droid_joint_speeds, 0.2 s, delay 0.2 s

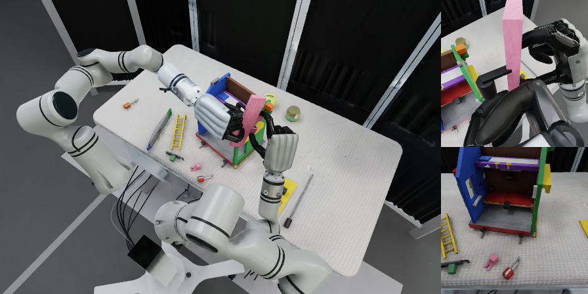R joints 10 -96 30 -91 -126 97 10, 304 -153 381, 20 98 9, 28 -14 95, 63, tips -20 86 122, -33 139 137, -29 87 77, -41 86 60, -60 81 54. L joints -54 -89 -78 -107 -134 37 -53, 276 -127 376, 48 -47 -74, -64 -77 7, 11, tips 14 97 106, 40 108 134, 36 84 80, 48 85 63, 64 81 53. Camera -136 -338 976, 46 31 -83, 57 -82 0

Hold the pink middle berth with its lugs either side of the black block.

[-0.01, -0.01, 0.00, -0.01, 0.01, -0.01, 0.00, 0.77, 0.000, 0.000, 0.000, 0.000, 0.000, 0.000, 0.000, 0.000, 0.000, 0.000, 0.000, 0.000, 0.000, 0.000, 0.000, 0.01, 0.00, 0.00, -0.01, 0.01, 0.00, -0.01, 1.00, 0.000, 0.000, 0.000, 0.000, 0.000, 0.000, 0.000, 0.000, 0.000, 0.000, 0.000, 0.000, 0.000, 0.000, 0.000]
